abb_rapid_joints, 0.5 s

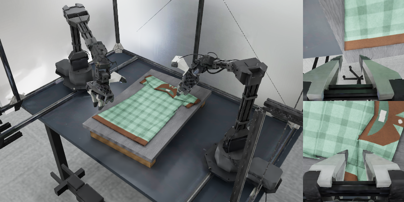R joints -34 -2 29 29 45 -66, 138 -101 142, -15 46 -87, 95 30 0, 25. L joints -20 7 15 -14 65 -97, -187 120 143, -26 2 -97, -12 -99 1, 28. Camera -827 -729 989, 60 50 -62, 64 -77 0
T_ROB_R: MoveAbsJ [-33.6,-1.8,29.2,29.3,45.2,-66.3], vmax, fine, tool0;
T_ROB_R: g_MoveTo 24.6;
T_ROB_L: MoveAbsJ [-20.3,6.6,15.0,-14.1,65.0,-97.1], vmax, fine, tool0;
T_ROB_L: g_MoveTo 28.4;

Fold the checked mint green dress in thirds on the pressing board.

T_ROB_R: MoveAbsJ [-34.2,-1.4,29.0,30.2,45.5,-66.6], vmax, fine, tool0;
T_ROB_R: g_MoveTo 25.5;
T_ROB_L: MoveAbsJ [-20.0,6.9,15.7,-14.6,65.2,-97.3], vmax, fine, tool0;
T_ROB_L: g_MoveTo 28.2;
